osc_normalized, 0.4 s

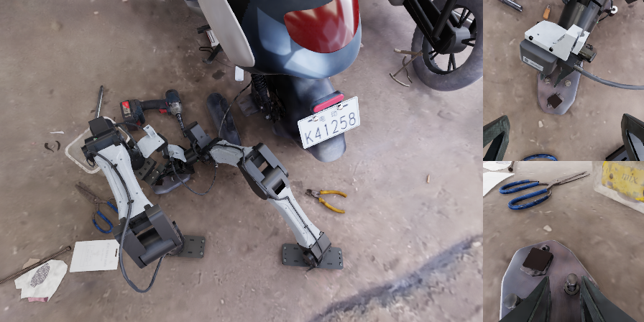R 262 301 39, -37 82 -43, 92 40 -2, 28. L 211 304 188, 34 -23 -91, -60 -80 -1, 98. Camera -149 18 952, 46 1 -89, 7 -100 2

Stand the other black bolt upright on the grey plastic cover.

[0.047, -0.143, 0.313, -0.108, 0.055, -0.139, 0.34, 0.000, 0.000, 0.000, 0.000, 0.000, 0.000, -1.00]
